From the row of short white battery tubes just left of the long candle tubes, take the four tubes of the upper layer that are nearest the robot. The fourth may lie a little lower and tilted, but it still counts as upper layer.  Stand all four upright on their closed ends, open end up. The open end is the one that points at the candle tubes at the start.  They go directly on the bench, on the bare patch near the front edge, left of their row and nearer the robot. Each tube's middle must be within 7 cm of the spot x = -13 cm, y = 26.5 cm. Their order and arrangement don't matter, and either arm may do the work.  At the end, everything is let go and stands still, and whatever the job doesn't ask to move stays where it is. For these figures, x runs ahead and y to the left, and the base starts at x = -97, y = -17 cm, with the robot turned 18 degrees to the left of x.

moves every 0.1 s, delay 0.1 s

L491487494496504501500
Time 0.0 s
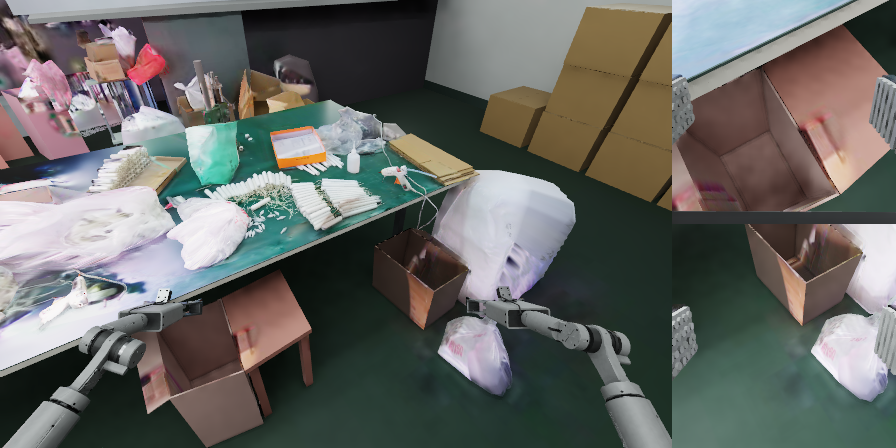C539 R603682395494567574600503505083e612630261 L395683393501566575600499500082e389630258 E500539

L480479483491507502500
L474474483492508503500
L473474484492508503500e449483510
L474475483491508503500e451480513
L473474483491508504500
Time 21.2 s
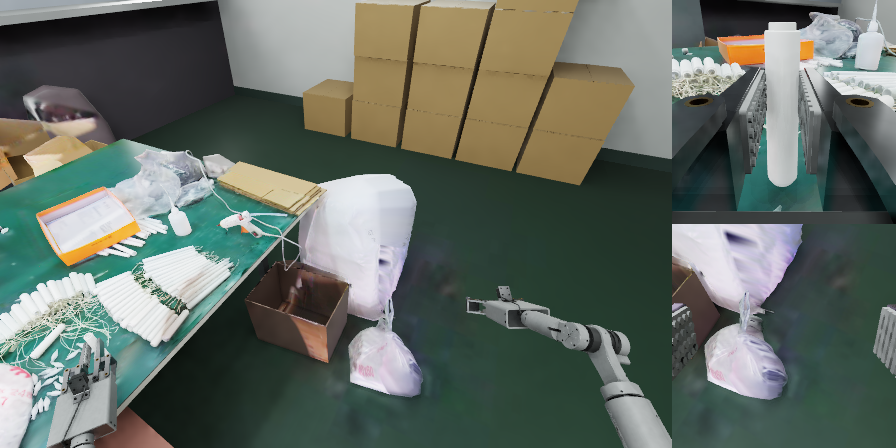C539 R604684393494567574600503505082e614633258 L362670350457499590590500543016e369623230 E500539

L500503500
hold
hold
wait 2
L500502500
L500504500
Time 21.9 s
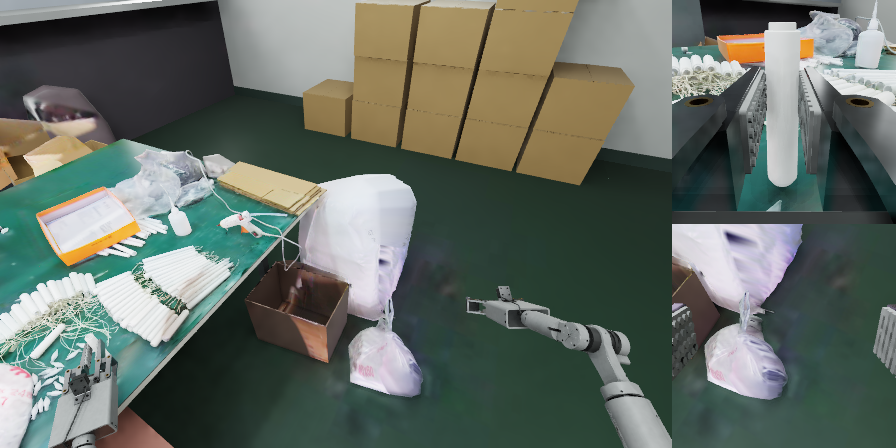C539 R604684393494567574600503505082e614633258 L362672350457499590590500543016e369623231 E500539

L501503500
L501503500
L500503500
L500503500
L500503500
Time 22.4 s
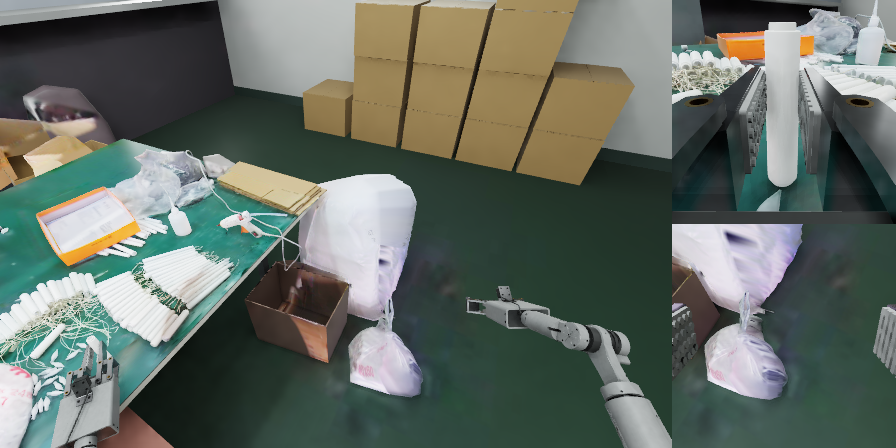C539 R604684393494567574600503505082e614633258 L362673350457499590590500543016e370623232 E500539

L500504500
L501503500
L501503500
L500504500
L500503500
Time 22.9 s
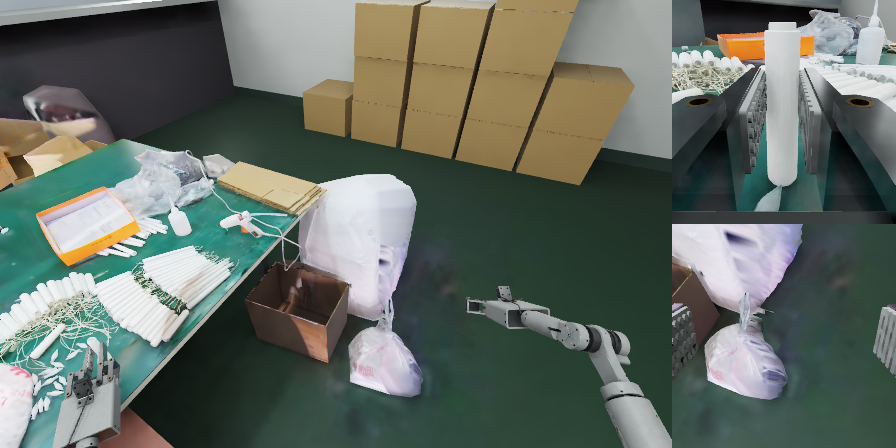C539 R604684393494567574600503505082e614633258 L362674350456498590590500544016e371624233 E500539

L500500500
hold
hold
hold
L500501500500500500514
L500500500500500500510
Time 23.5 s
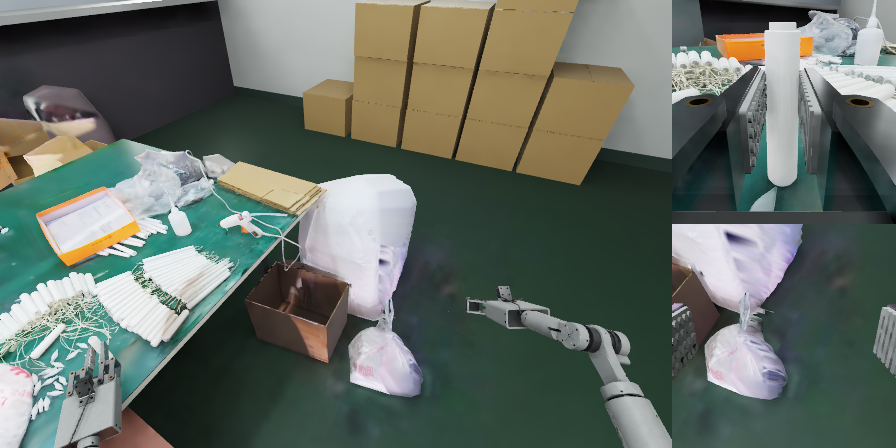C539 R604684393494567574600503505082e614633258 L363674350457498590590500543017e371624233 E500539

L500500500500500500507
hold
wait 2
L502498495
L505495490
L504496490
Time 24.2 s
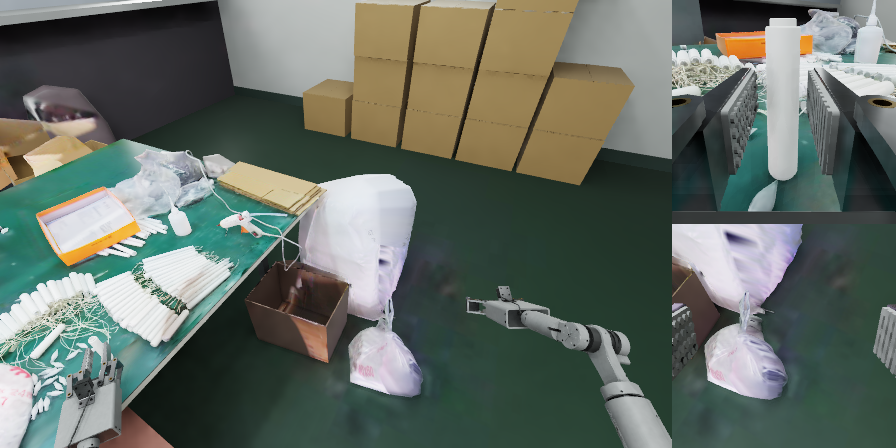C539 R604684393494567574600503505082e614633258 L363674349457498590590499543026e370624232 E500539

L504483488
L506468485
L505464487
L502462490
L501479494
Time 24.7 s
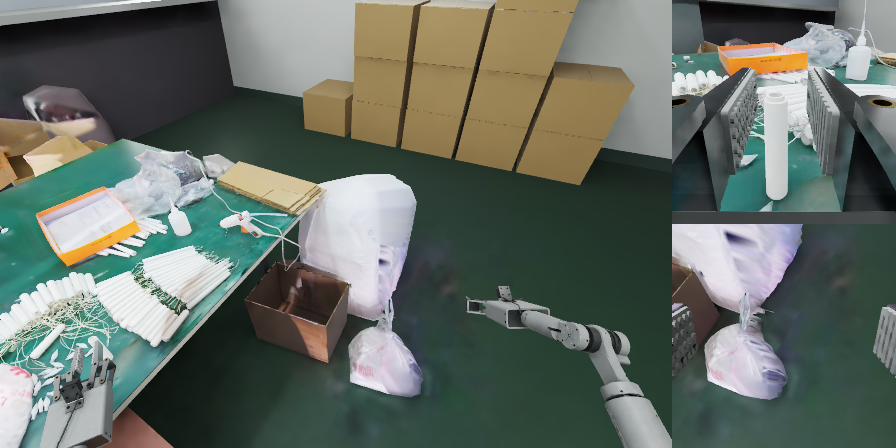C539 R604684393494567574600503505082e614633258 L368660343457498590590499543026e368620222 E500539

L499496498
hold
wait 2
L501500506495501501500
L503501511490502502500
L503500512489501502500
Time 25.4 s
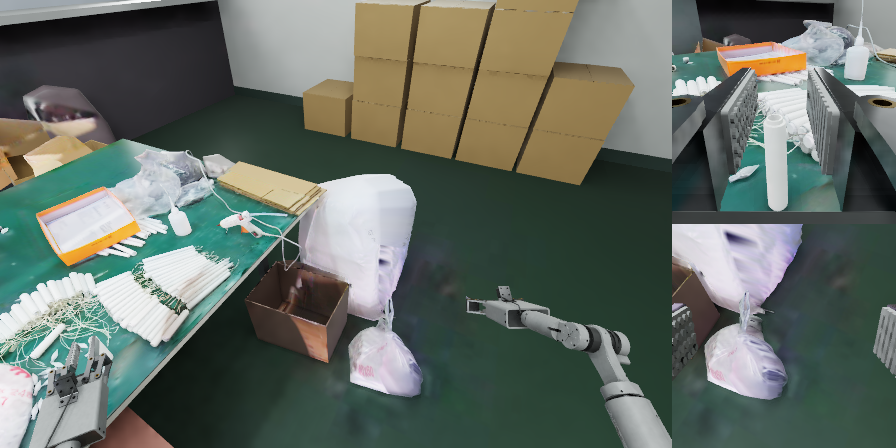C539 R604684393494567574600503505082e614633258 L368658344458503591591503542026e366617219 E500539

L502500508493501502500
L502499508494501501500
L502501511490502502500
L503500513489502502500
L501499508493501502500
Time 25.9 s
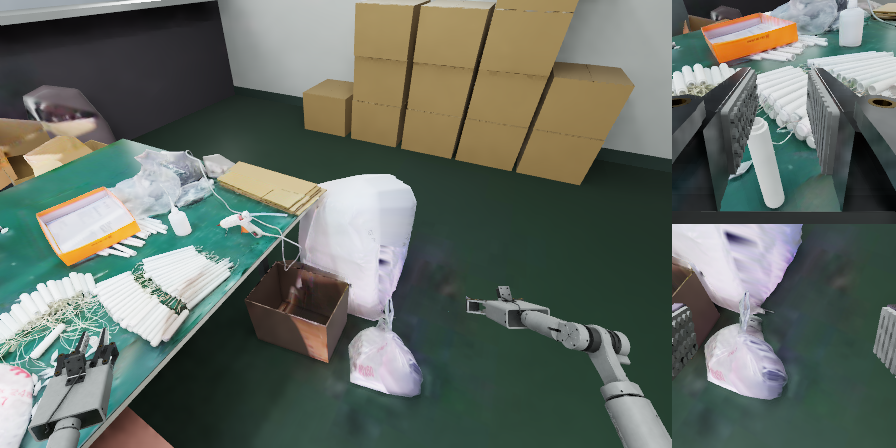C539 R604684393494567574600503505082e614633258 L370659349461518590592515537026e364616219 E500539

L502500508493501501500
L503502512490501502500
L503501513489501502500
L503500508494501501500
L503499509494501501500
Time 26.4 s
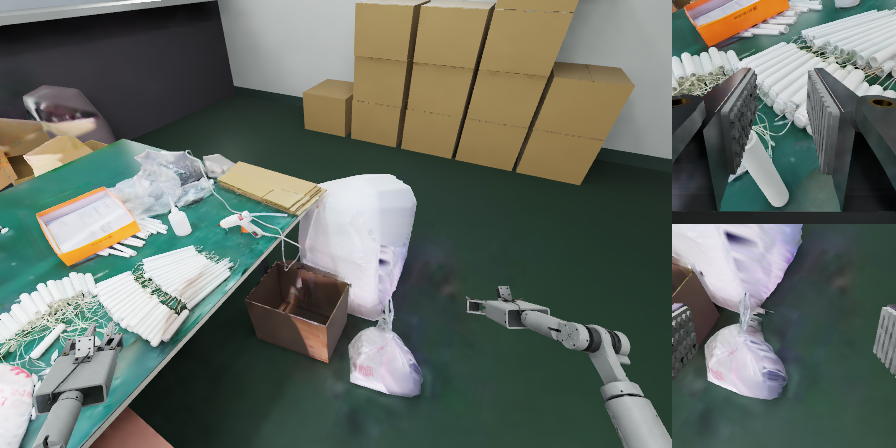C539 R604684393494567574600503505082e614633258 L370659355462532587592524532026e365618222 E500539

L503503511489502502500
L504501514489502502500
L504501514489502502500
L504502514489502502500
L504501514489502502500
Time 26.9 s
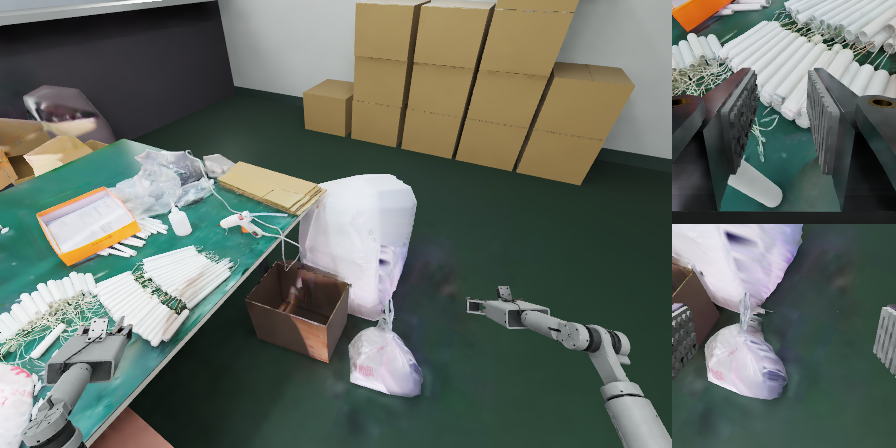C539 R604684393494567574600503505082e614633258 L373662360463548579592534522026e365621232 E500539

L505501515489502502500
L505501515489503503500
L505501514489503502500
L504502514489502502500
L504503515489502503500
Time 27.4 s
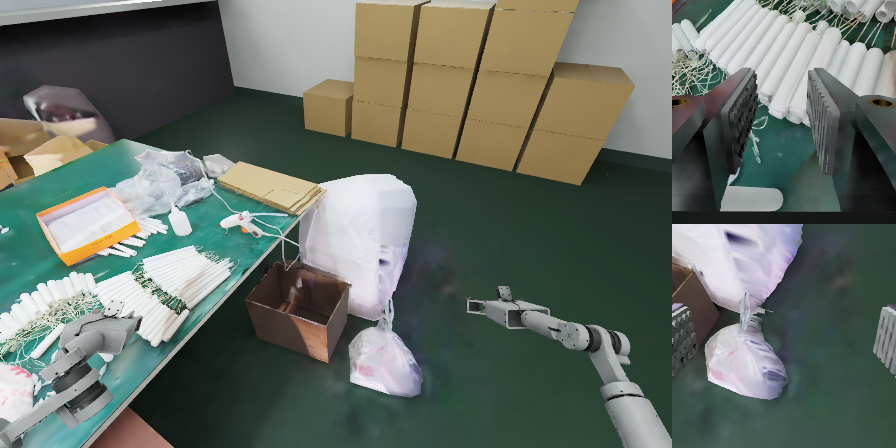C539 R604684393494567574600503505082e614633258 L374664366464564568591541509026e364623250 E500539

L504502514489502503500
L504503513489502502500
L504504513488502502500e511499536
L503503512489502503500
L503503513490502502500
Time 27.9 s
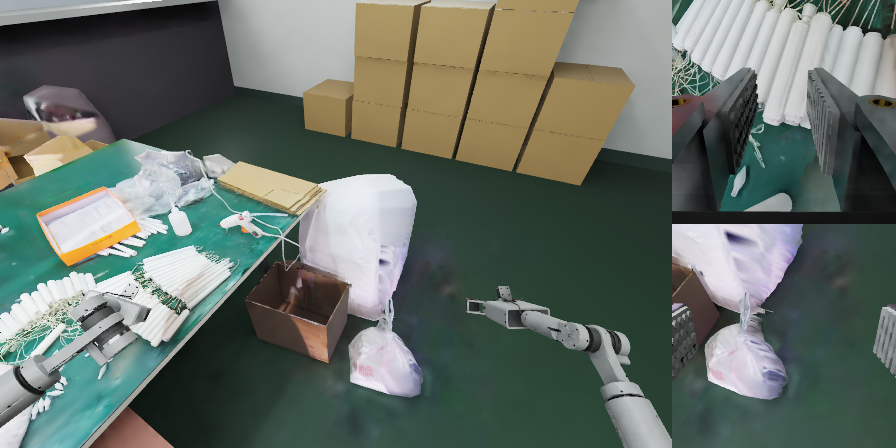C539 R604684393494567574600503505082e614633258 L375667372462576553588547495026e367623270 E500539

L503505511489502502500
L503504511490502502500
L503502508494501502500
L502502506495501502500
L502505506493501501500
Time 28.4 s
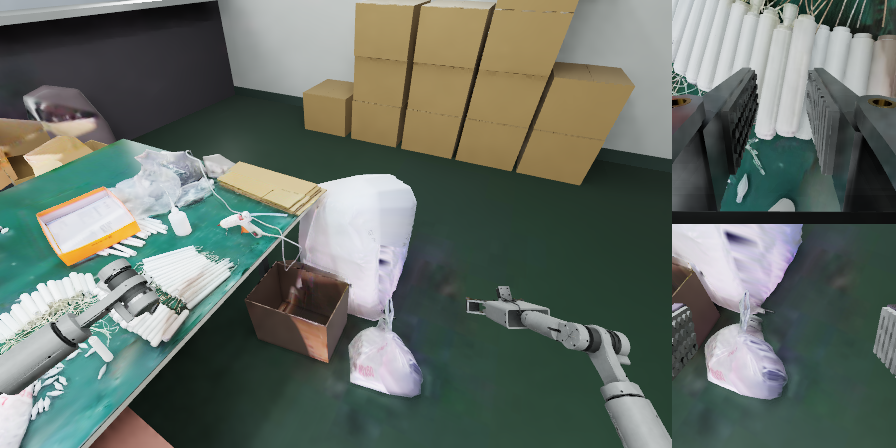C539 R604684393494567574600503505082e614633258 L376670377461583540586548484026e372620284 E500539

L502504507493501501500
L502504506494501502500
L501503505495501502500
L501502503496501501500
L501502503497500500500
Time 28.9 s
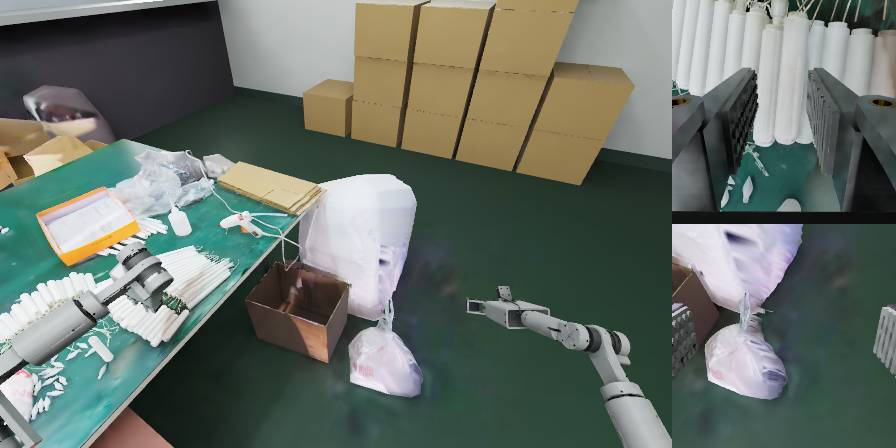C539 R604684393494567574600503505082e614633258 L377673379459586530584549477026e375618293 E500539

L501503503497500500500
L501503503497501501500
L501503503497501501500
L501503503497501501500
L501503503497500501500
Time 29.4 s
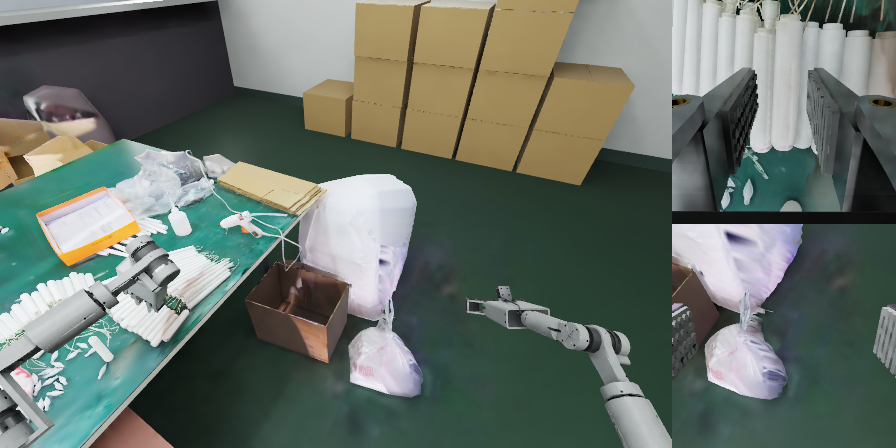C539 R604684393494567574600503505082e614633258 L377675380458587525584548473026e377616297 E500539

L501503503497500500500
L501503503497501500500
L501503502497501501500
L501503502497501501500
L501503503497500501500
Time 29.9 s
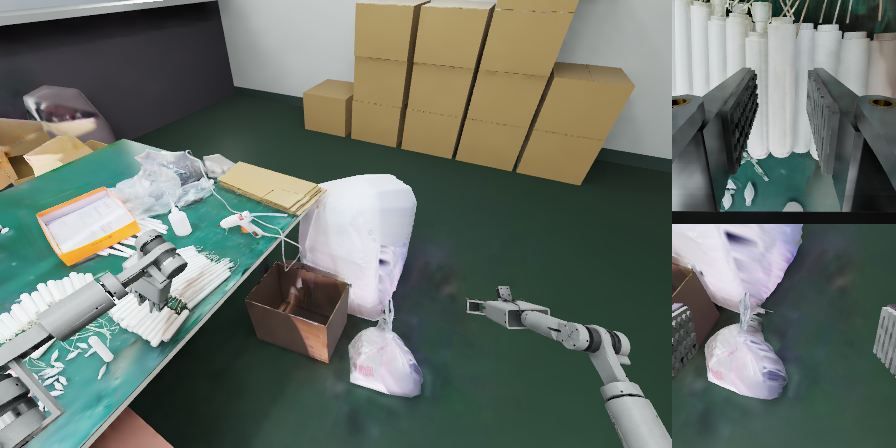C539 R604684393494567574600503505082e614633258 L377677381457588520583547469026e379615300 E500539

L501502503
hold
hold
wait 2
L498501500
L497503501
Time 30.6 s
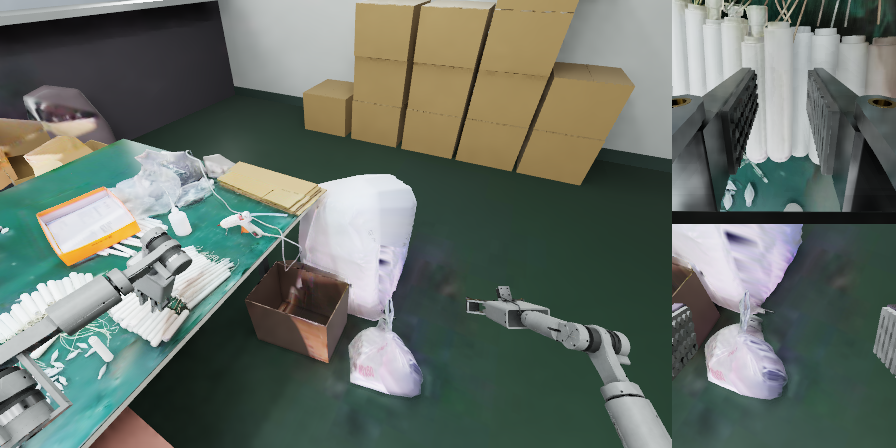C539 R604684393494567574600503505082e614633258 L377677382457588518582547469026e381614302 E500539

L497503501499500500500
L498503501
L499502501
L498502501
L497503501
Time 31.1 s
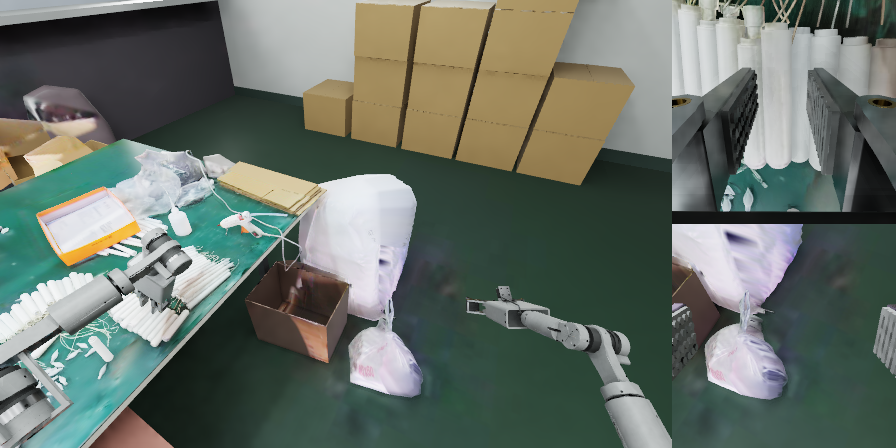C539 R604684393494567574600503505082e614633258 L377679382457588518582547468026e381614303 E500539

L497503501
L499502501
L499502501
L498503501
L498503500
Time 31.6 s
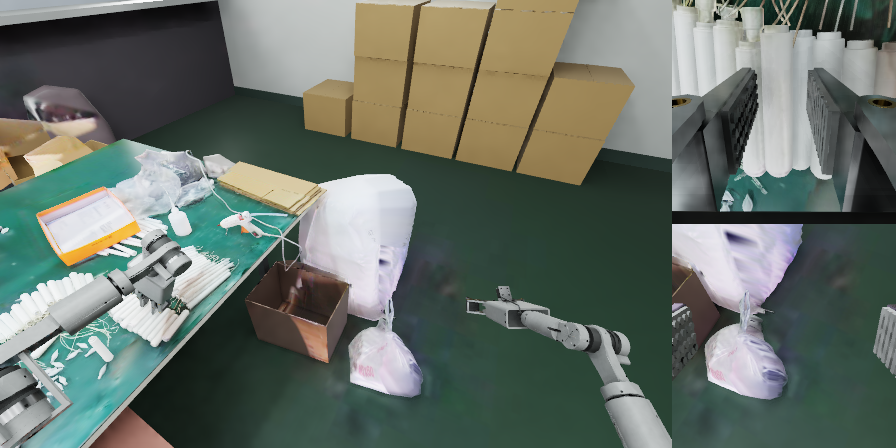C539 R604684393494567574600503505082e614633258 L376681383457588518582547468026e381614303 E500539

L498503500
L498503501
L498503501
L498504500
L500500500
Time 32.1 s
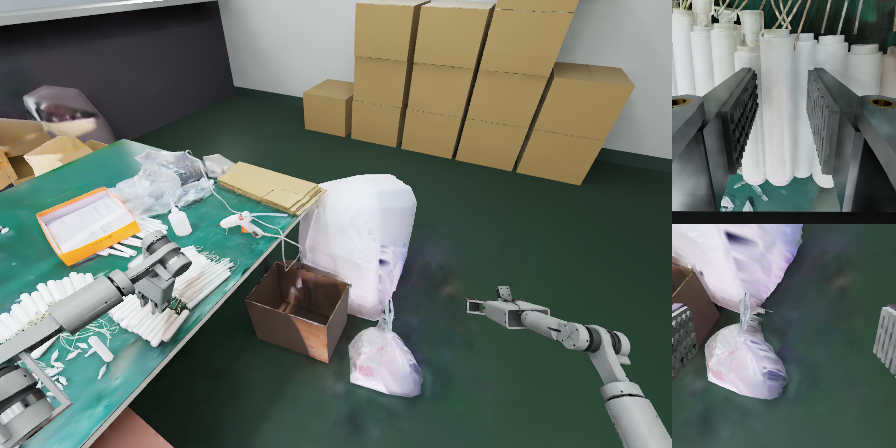C539 R604684393494567574600503505082e614633258 L375682384457589518582546467026e381614303 E500539

L500500500
L499501499
L500499499
L500498499
hold
L499501500500500500494
L499502500500500500494
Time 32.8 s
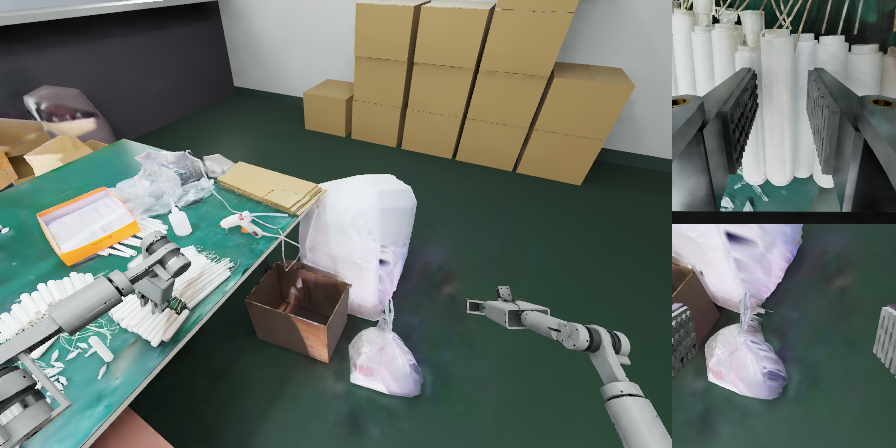C539 R604684393494567574600503505082e614633258 L375682384457588518582547467025e381614302 E500539

L500501500500500500484
L500500500500500500487
L500500500500500500489
L500500500500500500490
L500500500500500500494
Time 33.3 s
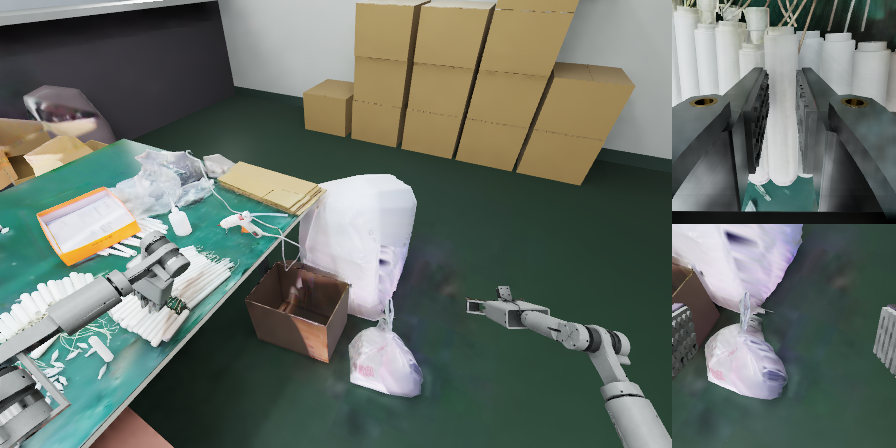C539 R604684393494567574600503505082e614633258 L375681384457588518582547468014e381614302 E500539

L499500500500500500494
L503489499500500500494
L505477498
L504486499
L501496501
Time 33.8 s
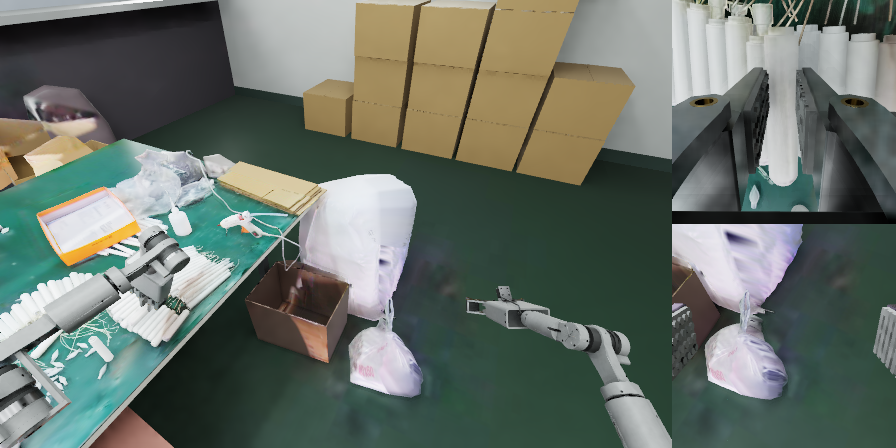C539 R604684393494567574600503505082e614633258 L376677383457588518582547467014e380614302 E500539

hold
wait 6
L501494490508499498507
L503487481516497497500
L502485470517497496500
L502482465517497496500
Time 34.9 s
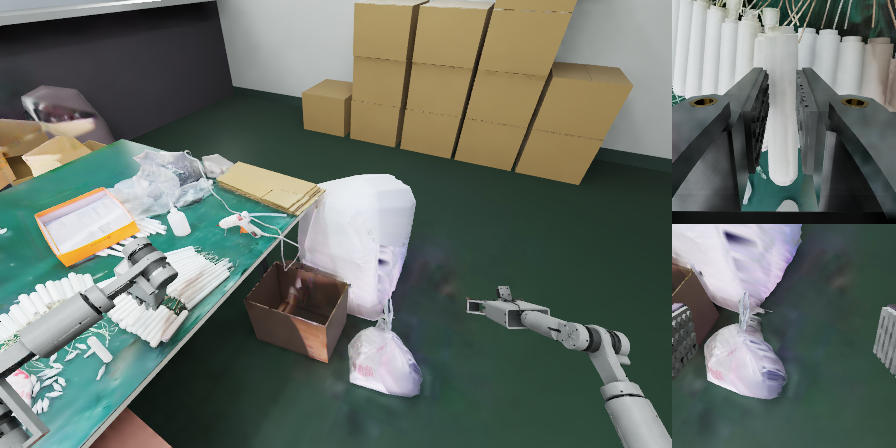C539 R604684393494567574600503505082e614633258 L378672378459586531585548477014e375618292 E500539

L501482463517497496500
L502482463517497496500
L501486467517497496500
L501488472517497496500
L498497477516497496500
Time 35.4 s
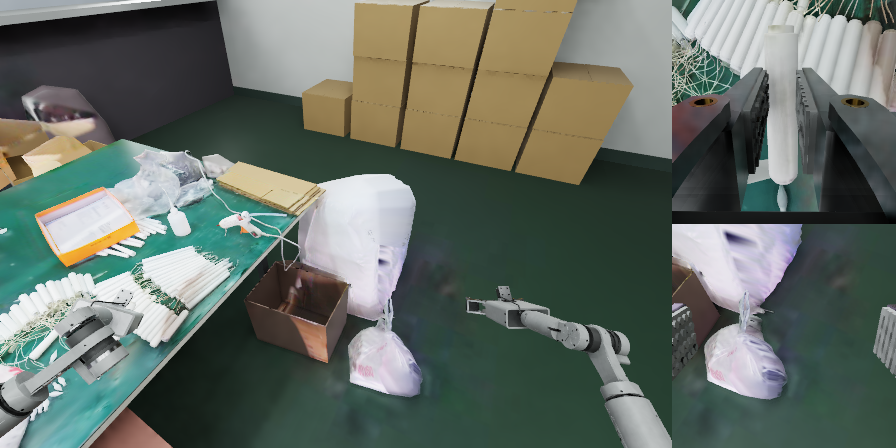C539 R604684393494567574600503505082e614633258 L378660362462573557589546500014e367624261 E500539

L497504482516498496500
L496506487508498498500e502498461
L496506487508498499500e505497463
L497503489516497497500
L496506488509498498500
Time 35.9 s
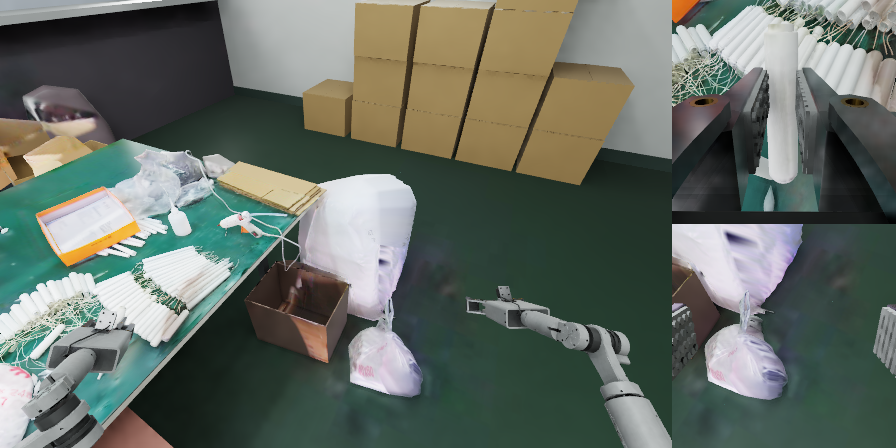C539 R604684393494567574600503505082e614633258 L378659356463556574591538516014e366623236 E500539

L496507488508498498500
L496504489515498497500
L496506489509499498500
L496507490509498498500
L496506490515497497500
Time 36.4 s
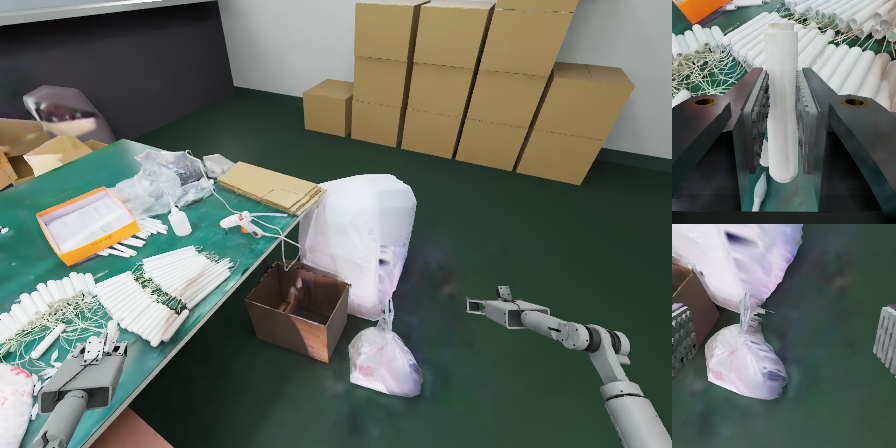C539 R604684393494567574600503505082e614633258 L376661350463541583592529526014e366619221 E500539

L497507491509498499500
L496507492509498499500
L496506492515498496500
L498505494510499498500
L497508495510499499500
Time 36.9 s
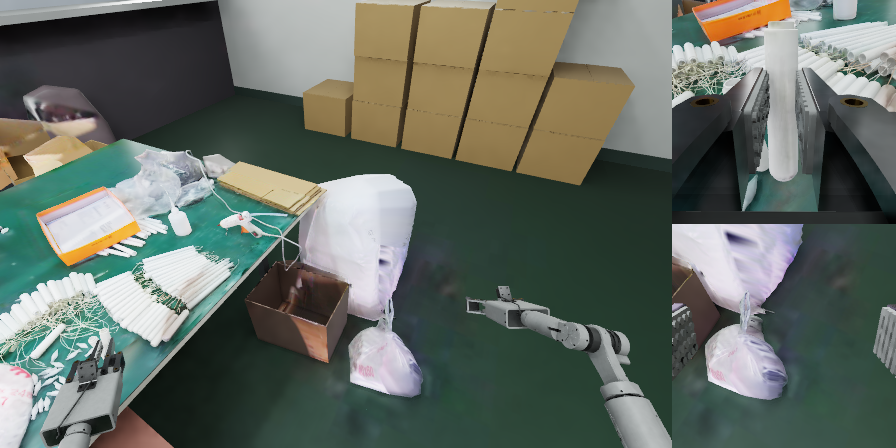C539 R604684393494567574600503505082e614633258 L374665346461523589592516536014e368618217 E500539

L496509494515498497500
L499507496509499499500
L499508498510498498500
L497511498516497496500
L500508500510499498500
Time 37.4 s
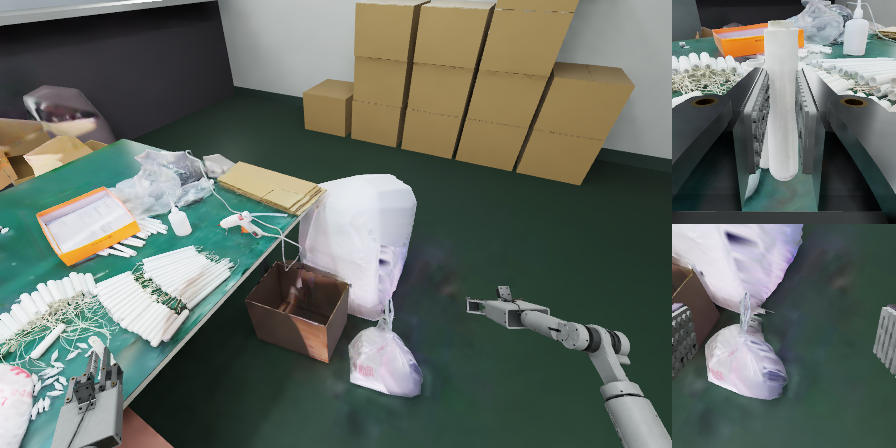C539 R604684393494567574600503505082e614633258 L371669343457503590590503543014e371621222 E500539

L501507501
L500508500
L500508501
L500508501
L500506500
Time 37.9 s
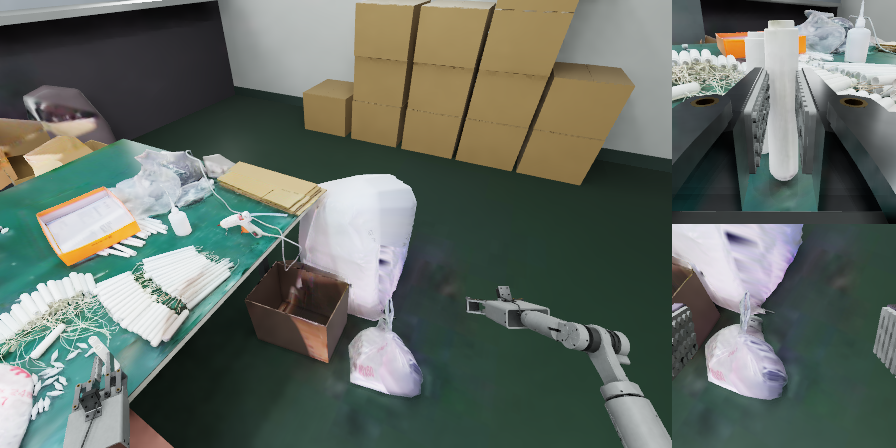C539 R604684393494567574600503505082e614633258 L371673343456499590590500544014e374624227 E500539

L501504500
L501501500500500500514
L500500500500500500513
L500500500500500500510
hold
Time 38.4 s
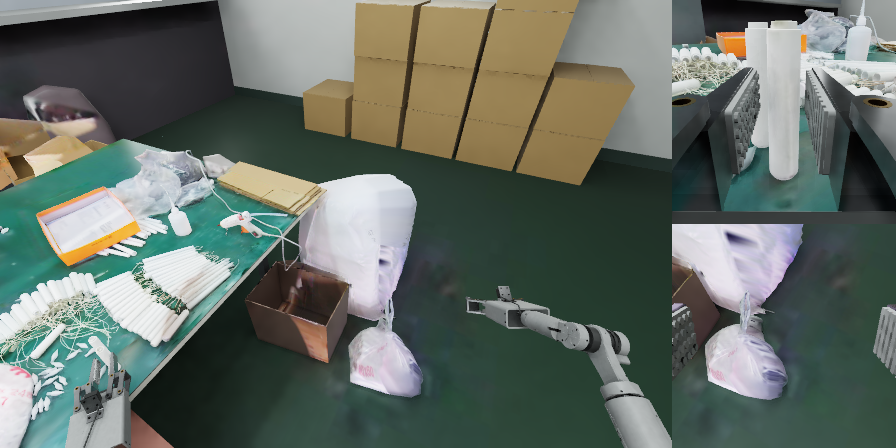C539 R604684393494567574600503505082e614633258 L371674343456498590590500544024e375625228 E500539

hold
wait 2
L502498496
L504495490
L504496490
L505483488e490493489
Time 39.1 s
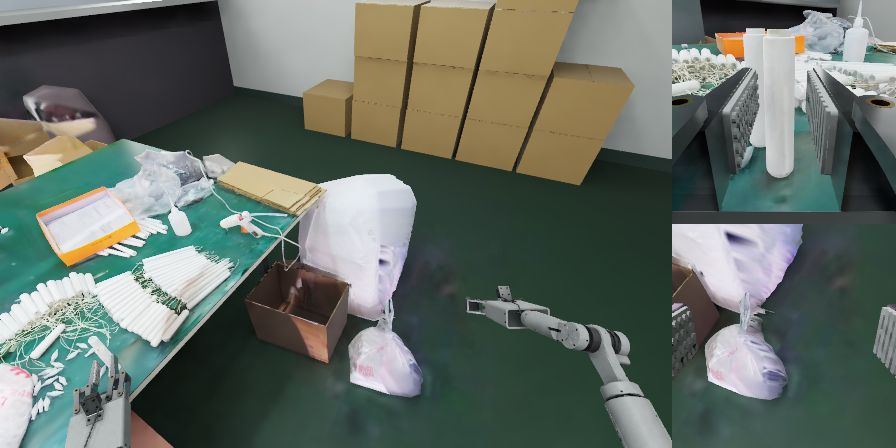C539 R604684393494567574600503505082e614633258 L372673341456499590590499544025e375624226 E500539

L507468485e485488482
L507463488
L502463490
L501479495
L499496498
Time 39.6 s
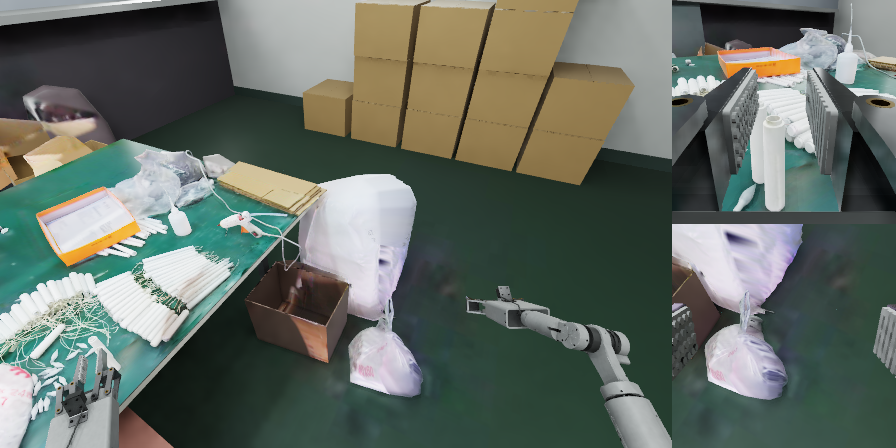C539 R604684393494567574600503505082e614633258 L376657335457498590590499543025e370619218 E500539

hold
hold
L500501506495501501500
L499502512491502502500
L498500513491502502500
L498500511492501502500
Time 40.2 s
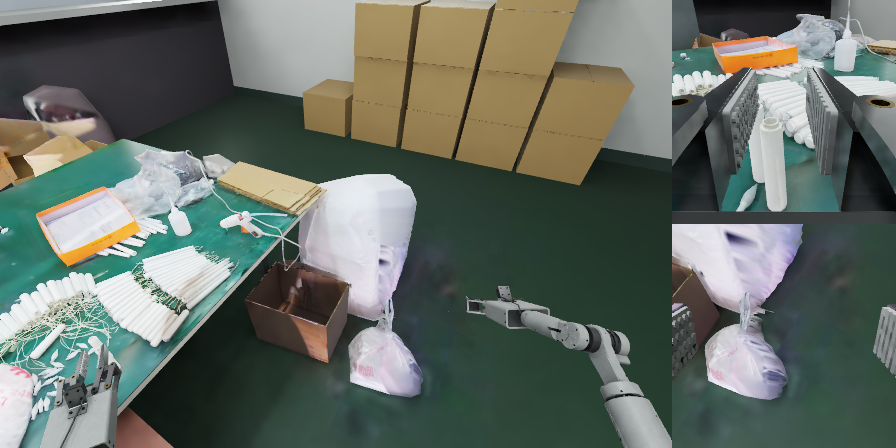C539 R604684393494567574600503505082e614633258 L376657339459506591591505541025e368617217 E500539

L499500511492501502500
L499501513491501502500
L498501513491501502500
L499501511493502501500
L499501511492502501500
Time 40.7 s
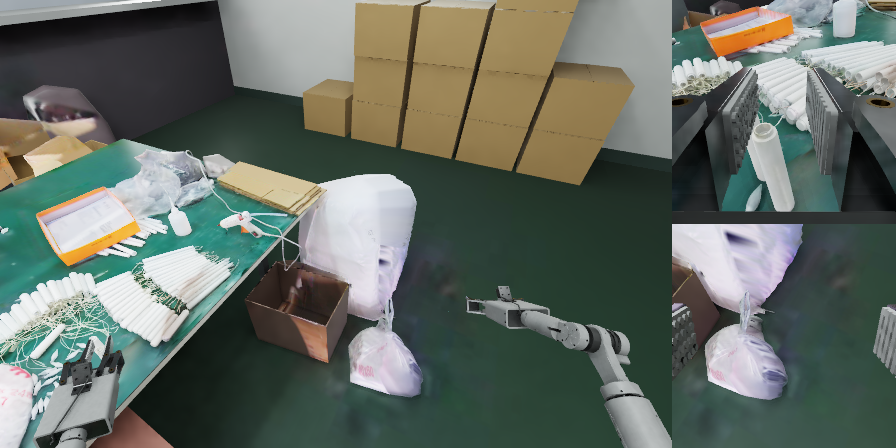C539 R604684393494567574600503505082e614633258 L375658345460520590592516537025e366616217 E500539

L499502512490501503500
L499501514491501502500
L499501511493501501500
L499501511492502502500
L499503513490502502500
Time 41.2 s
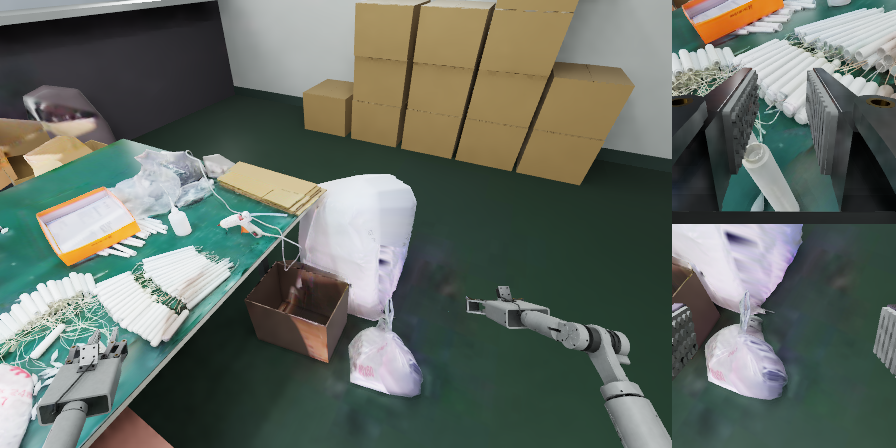C539 R604684393494567574600503505082e614633258 L375660351462534586592526530025e365618221 E500539

L499501514491502502500
L500500511493501501500
L500501511493501501500
L500503513491502502500
L500502514490502502500
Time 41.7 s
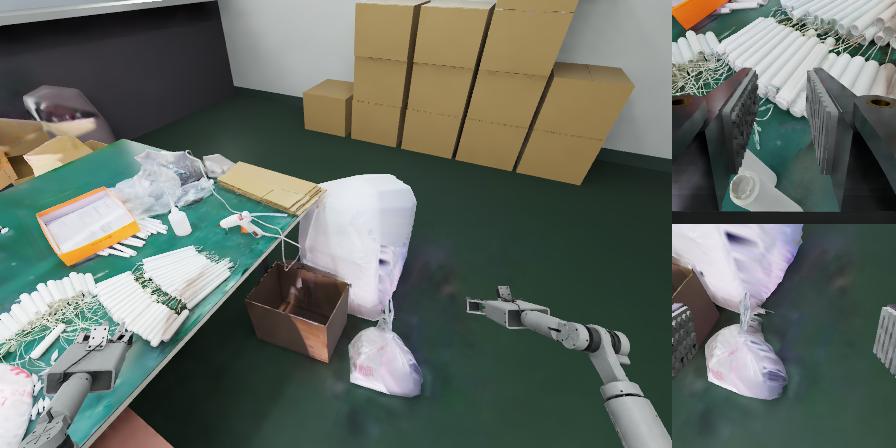C539 R604684393494567574600503505082e614633258 L375662357464548580592534522025e363620230 E500539

L500501511493501501500
L500501511493501502500
L500504512490502503500
L500503515490502502500
L500501511494501501500
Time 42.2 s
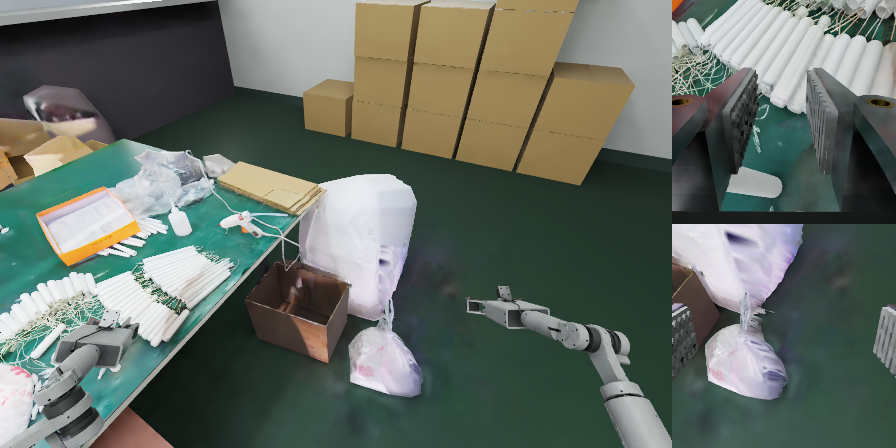C539 R604684393494567574600503505082e614633258 L374665362464560571591541512025e362622244 E500539

L500501511494502501500
L499504511489502502500
L499503514489502503500e507503534
L501500512495501502500e507503520
L500502509494501501500
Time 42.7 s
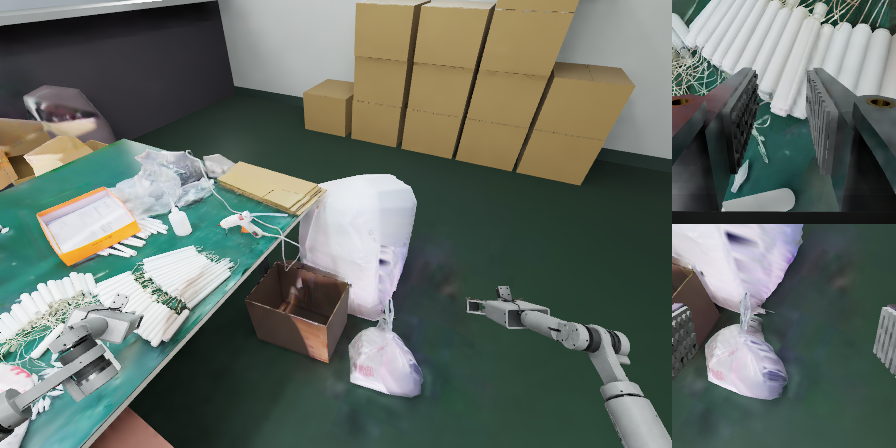C539 R604684393494567574600503505082e614633258 L373666368463569562589546502025e362622259 E500539

L500505511489502502500
L500504514489502503500
L500500511495501502500
L500502509494501501500
L499506508490502502500
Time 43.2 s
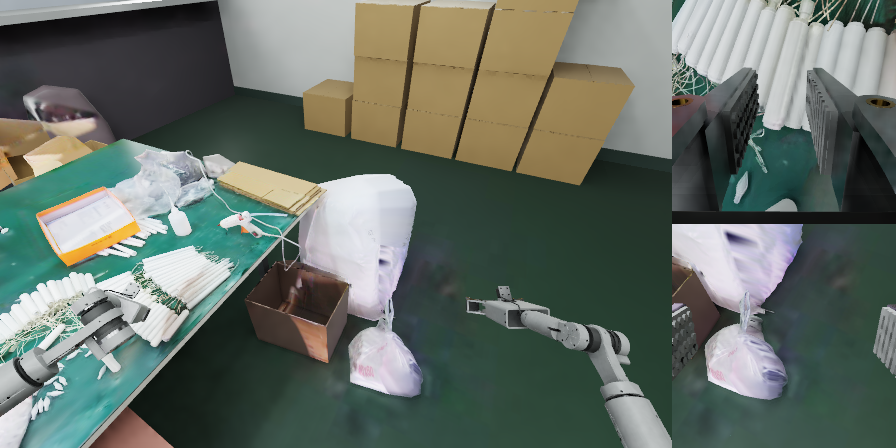C539 R604684393494567574600503505082e614633258 L374670372463578550587548491025e365621272 E500539

L500503511491502502500
L500502509493501502500
L500502508494501502500
L500504508493501502500
L500504507493501501500
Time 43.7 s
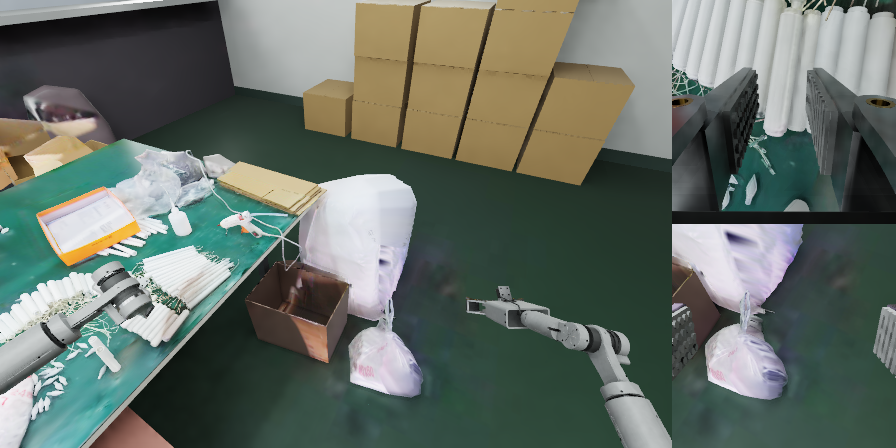C539 R604684393494567574600503505082e614633258 L373672376461584538585549481025e367618284 E500539

L501503507494501501500
L500502506495501501500
L500502505496501501500
L500502504497501501500
L500502503497501501500
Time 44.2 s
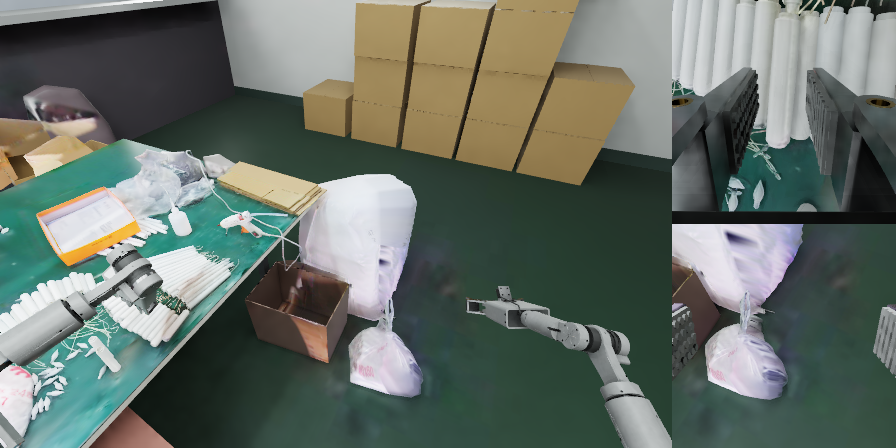C539 R604684393494567574600503505082e614633258 L372674379460586530584548474025e370616292 E500539

L500503503497500501500
L500503504497500501500
L500503503497501501500
L500503503497501501500
L500503503497500500500
